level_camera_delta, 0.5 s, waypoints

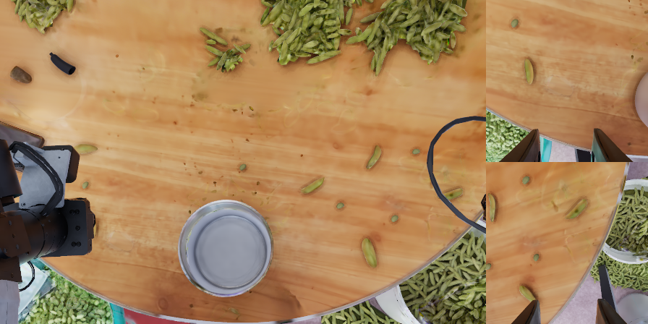R 299 629 110, -2 96 26, 89 14 -43, 33. L -266 628 94, 2 96 26, 100 -3 3, 32. Camera 836, -6 96 27, 100 6 0

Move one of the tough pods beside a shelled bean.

R511632544474572509499 L455634511474494501499
